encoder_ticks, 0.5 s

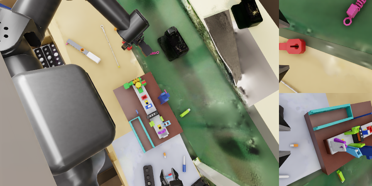R joints -16 -101 77 -119 -34 -8 16, 199 -329 150, 21 55 -81, 94 -35 0, 37. L joints -76 48 -120 -98 37 63 -26, 357 364 60, -8 25 -97, -96 -28 0, 67. Camera 192 -67 973, 8 16 -98, 88 -48 0
1869,901,2928,689,1666,1958,2234,37,1182,2592,684,938,2470,2768,1755,67

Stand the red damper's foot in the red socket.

1869,901,2928,689,1666,1958,2234,37,1222,2570,695,990,2474,2746,1773,52
